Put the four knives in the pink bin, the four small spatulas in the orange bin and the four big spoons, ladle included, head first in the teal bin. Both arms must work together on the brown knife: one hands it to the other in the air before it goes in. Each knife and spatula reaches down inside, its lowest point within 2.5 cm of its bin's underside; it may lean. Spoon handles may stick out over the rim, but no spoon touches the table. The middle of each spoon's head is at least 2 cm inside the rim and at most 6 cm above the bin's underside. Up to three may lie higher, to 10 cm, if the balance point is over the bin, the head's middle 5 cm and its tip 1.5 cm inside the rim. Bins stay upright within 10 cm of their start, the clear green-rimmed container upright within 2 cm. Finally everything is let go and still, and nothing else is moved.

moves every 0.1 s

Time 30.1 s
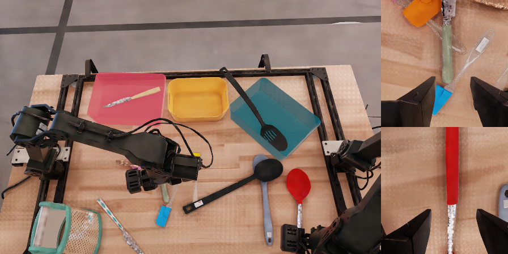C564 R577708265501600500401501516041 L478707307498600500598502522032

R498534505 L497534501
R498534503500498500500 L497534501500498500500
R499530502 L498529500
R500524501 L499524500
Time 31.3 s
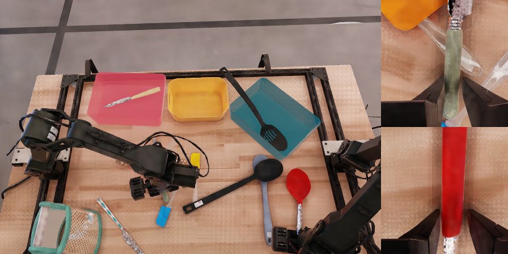C564 R576725267501600500401501513021 L477723308498600500597502525015

R500500500500500500488 L500500500500500500494
R500500500500500500491 L499501501501500501495
R501501501500500500492 L499500500500500500495
R500500500500500500494 L500500500500500500504
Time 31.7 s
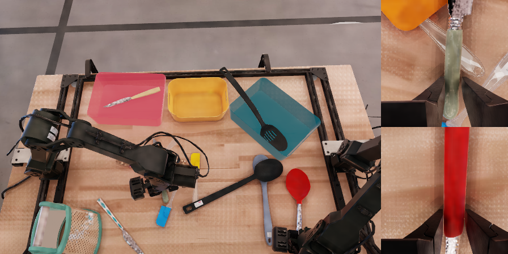C564 R576725267501600500401501513018 L477723308498600500597502525015

R500500500500500500494
R500500500500500500504
hold
hold
R500484500 L501491500
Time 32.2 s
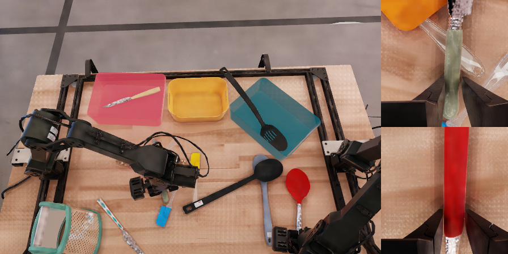C564 R576724267501600500401501513018 L477723308498600500597502525015

R500469501 L500482500
R497449503500502500500 L498472503500502500500
R495439506500505500500 L496466505500503500500
R488436516501511501500 L490466515500509500500
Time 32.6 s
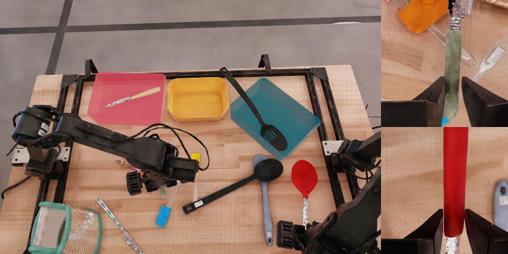C564 R575704268502600501402502518018 L476712309497600500598503522015

R482440526502515501500 L484468523500514500500
R472454538502523502500 L478476531499519501500
R466466546502528503500 L476483534499521501500
R463483553502533503500 L474491537499522501500
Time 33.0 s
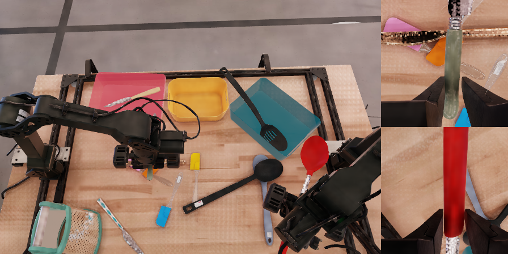C564 R563687283500600503413498549018 L467703322496600499600504496015

R462493556502534504500 L475494537499523500500
R467499560502535505500 L474497537499523501500
R472499562502536505500 L473499537499523501500
R480500563501536505500 L473500537499523501500
